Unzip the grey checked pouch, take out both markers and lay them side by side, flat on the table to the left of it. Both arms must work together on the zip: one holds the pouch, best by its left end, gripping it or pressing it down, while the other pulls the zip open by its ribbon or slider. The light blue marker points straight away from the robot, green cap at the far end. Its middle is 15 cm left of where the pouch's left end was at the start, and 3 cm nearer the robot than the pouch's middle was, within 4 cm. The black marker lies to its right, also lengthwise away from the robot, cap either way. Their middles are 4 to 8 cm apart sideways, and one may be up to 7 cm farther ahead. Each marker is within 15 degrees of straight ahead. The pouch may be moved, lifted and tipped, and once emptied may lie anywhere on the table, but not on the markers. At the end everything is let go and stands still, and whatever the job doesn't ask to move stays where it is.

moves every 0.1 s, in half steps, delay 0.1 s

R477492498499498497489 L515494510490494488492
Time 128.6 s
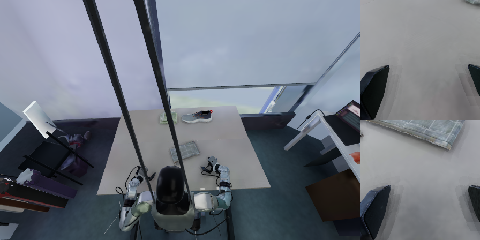C550 R542760357435553555566503575087e558729288 L441758345540553575586508449087e426729265

R454484498496498494489 L530488522479490475492
R437478496494496493483 L543484527472486466487
R433478497494496493488 L543488522466486464491
R432480494494498493483 L544492520466486464486
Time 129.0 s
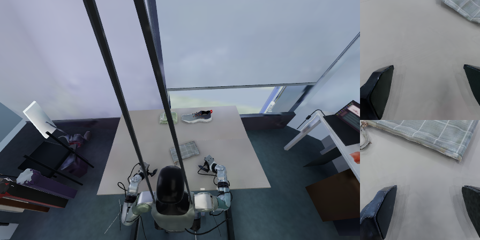C550 R535757357436556553565502576070e558729287 L446755349543555572589491454075e426732272

R430482493494498493489 L544494520465486463490
R429482495494496493483 L546496519465486463486
R429486495494496493488 L544498519464486465491
R430492493495496492482 L544504519464488465486
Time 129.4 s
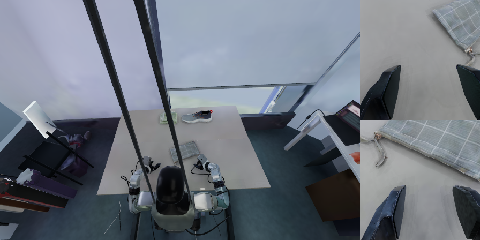C550 R523754357438560550564502577049e557730289 L454752355548557567587465466058e431737286

R429496491493496491488 L544506519464488465490
R431502491493496491486 L548508520464488465488
R433506492493498491491 L556502521468492460493
R434512493493498491492 L559500524470492459494
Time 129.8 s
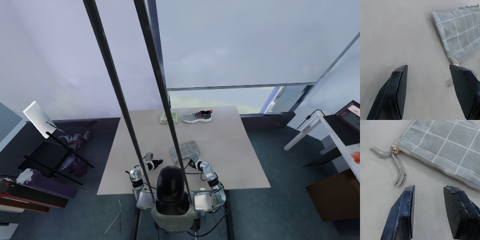C550 R511753356439564547562502578029e553731295 L461753360553560560581444484043e437739297

R434514493493498489500 L554504526472490462500
R459512495496498492500 L539500516482494474500e505494517
R463514495496498492500 L534500519483494477500e492494510
R465512498498498493500 L535496520485496477500
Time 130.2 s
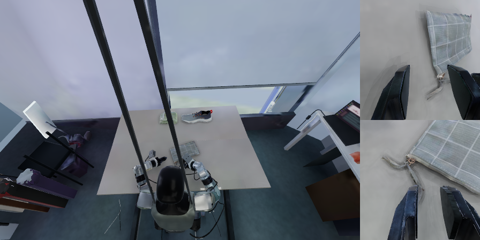C550 R501754355441568544561502579024e547733300 L467754364559558556570428500039e442738303

R460512498496498492500 L545498521484496475500
R475510499498500495500 L531494514491498484500
R479508499498500495500 L526494512494500487500
R480506501 L524492511494500487500e498494510
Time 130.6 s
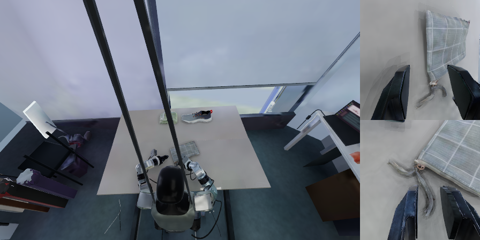C550 R496756354443570542561502579024e543734302 L471756366563557553562422510039e442738304

R478504501500498496500 L525492513495500485500e498494510
R480504501 L526490512496500488500
R481504499 L526490512496500488500
R479504499500498496500 L526488512496500488500
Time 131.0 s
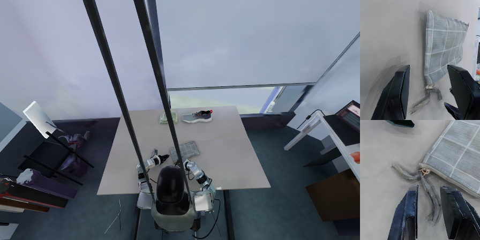C550 R493757354443571541560502580024e541734303 L473757368565556552557419515039e442737305

R480504501 L524490511496500488500
R487502501 L520490510499502491500
R492502499 L515488506500502494500
R494498500 L511486504
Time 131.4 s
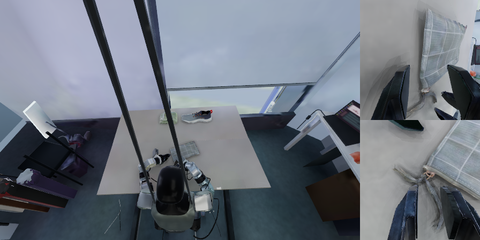C550 R491758354445573540560502580024e539734304 L475757369567554551552417520039e444737306

R495498502 L511486504
R495496502 L511486504505504498500
R496496500 L511486504505504498500
R496498500 L509490503
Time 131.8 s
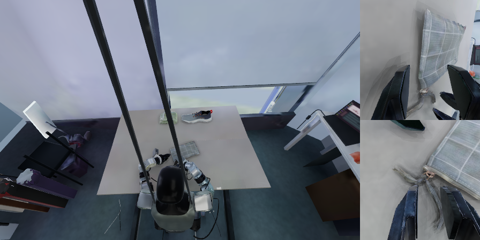C550 R490758354445573541560501580024e539734304 L476757369567554551552417519039e444737306

L506494502
L504496501
hold
hold
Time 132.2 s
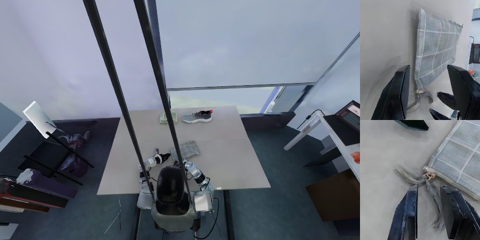C550 R490758354445573541560501580024e538735304 L477756369568553551552416518039e444737307

R499504502
R501510503
R501514503
R501518503
R502520501
R502518501
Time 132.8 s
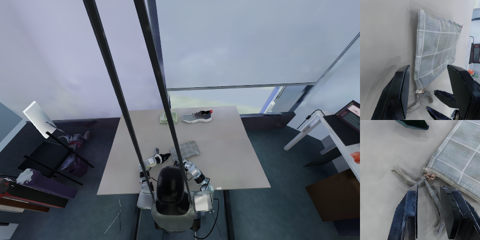C550 R490759355445572541560500580024e538735304 L477756369568553551552416518039e444737307

R501518498
R501518498
R501518498
R501518498
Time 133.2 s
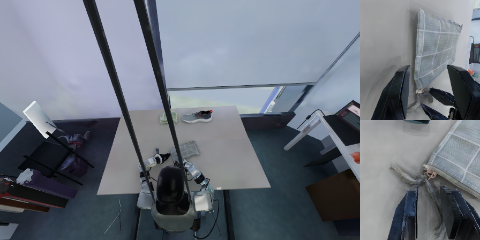C550 R490762355445572541560500580024e539735303 L477755369568553551552416518039e444737307

R501520498
R501518498
R503522497
R504526495
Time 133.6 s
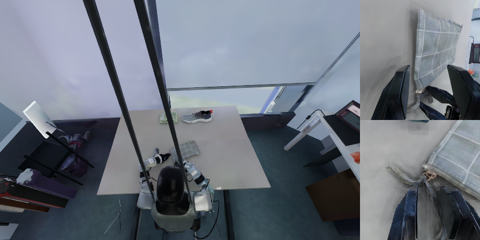C550 R489763356444571542559499581024e539736302 L477755369568553551552416518039e444737307

R500500500500500500500
R500500500500500500500
hold
hold
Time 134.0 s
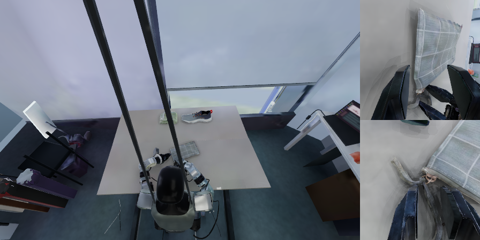C550 R489763356443570543559499581024e538736302 L477755369568553551552416518039e444737307

R501504498500500500477
R501506498498500499477
R501506498498500499490
R503506499
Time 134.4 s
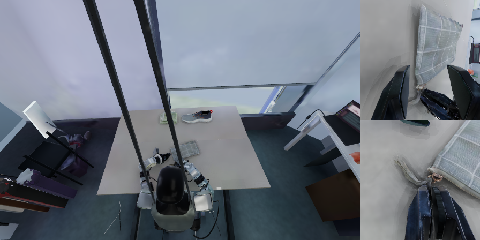C550 R488763356443570543559499581005e538736302 L477755369568553551552416518039e444737307

R501488498
R501472498
R501458498
R498448499
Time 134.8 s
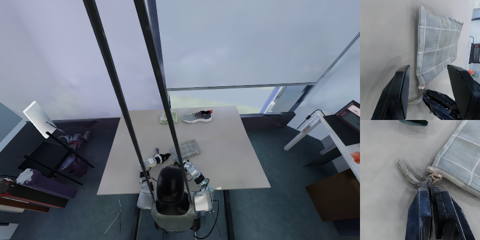C550 R489761357445571543560498580004e538735303 L477755369568553551552416518039e444737307

R496462499
R496480499
R496492499
R496492500
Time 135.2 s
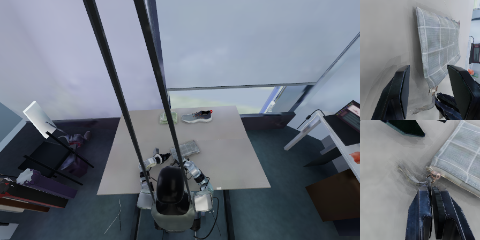C550 R490757356445572543560498580004e538734305 L477755369568553551552416518039e444737307

R496492500
R496492500
R496492500
R497496501
hold
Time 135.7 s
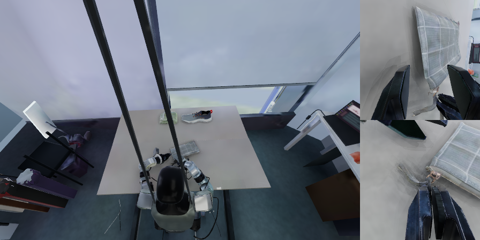C550 R489756356444571543560499580004e538734305 L477755369568553551552416518039e444737307

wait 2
L512510507500498500500
L524518511500496500500
L521524512
L522518510
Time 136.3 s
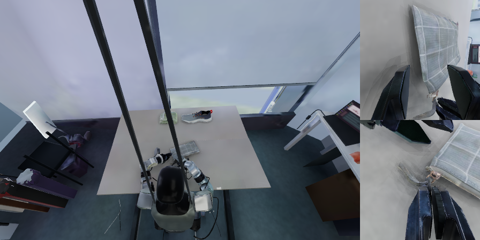C550 R489756357444571543559499580004e538734305 L479756370568552552551416517039e445737307

L520512510
L523508508
L519508505
L511506504
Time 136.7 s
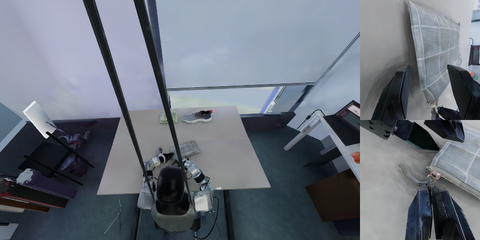C550 R489756357444571543559499580004e538734305 L483758372568552552551416518039e447737308

L511506504
L513504505
L518504504
L516504504
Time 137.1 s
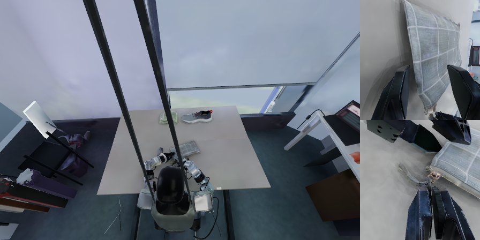C550 R489756357444571543559499580004e538734305 L484758373567552552551416518039e448737308

L508506501
L504506500
L504502500
L503504499
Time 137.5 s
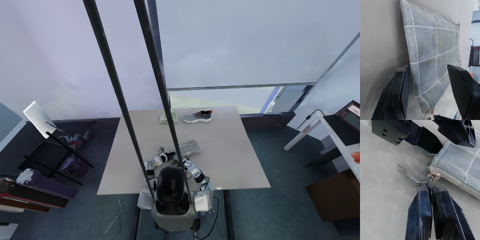C550 R489756357444571543559499580004e538734305 L485758373567552552551416518039e449737309

L503504499497500501461
L502502501499500502461
L502500501500500500475
L501502498500500500486
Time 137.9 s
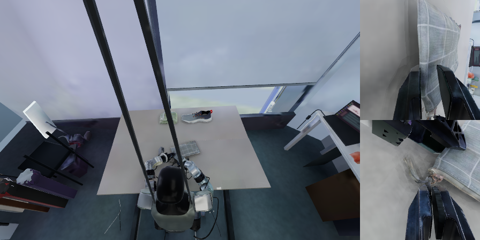C550 R489756357444571543560499580004e538734305 L486758373567553552551416519015e449737309

L500502500500500500487
L500502500500500500487
hold
hold
